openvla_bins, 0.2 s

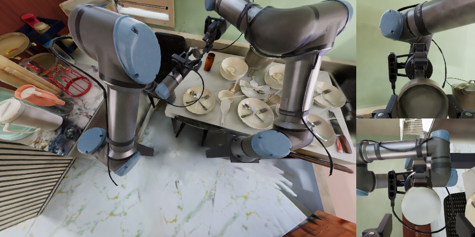R 144 -411 573, -63 77 -11, 13 25 96, 79. L 107 -369 564, 63 -76 12, 76 59 -25, 62. Camera 648, -1 -38 -92

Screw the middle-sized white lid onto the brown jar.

123 133 127 127 127 128 230 128 128 127 128 128 128 141
